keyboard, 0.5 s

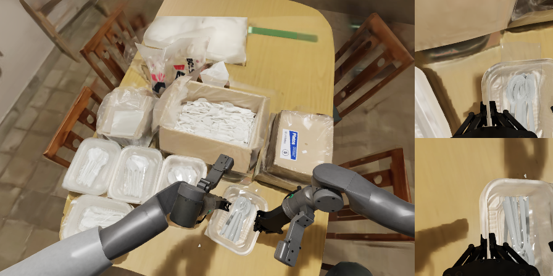R 150 729 27, -49 82 -29, -83 -34 43, 4. L 48 729 111, 37 91 18, 85 -26 -45, 5. Camera 803, 0 91 41, 100 0 0

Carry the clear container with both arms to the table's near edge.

R> a15 r8 s53 x4 L> a14 r9 s53 x5
